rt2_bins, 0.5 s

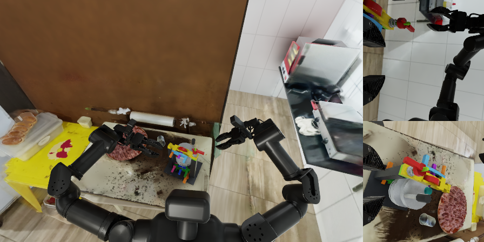R 478 -179 380, 4 70 -71, 100 -7 -1, 39. L 390 154 410, -27 -92 -27, -96 24 15, 44. Camera -121 26 1207, 68 1 -73, 4 -100 2

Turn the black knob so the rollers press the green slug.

1 128 128 128 128 128 128 159 128 128 128 128 128 128 146
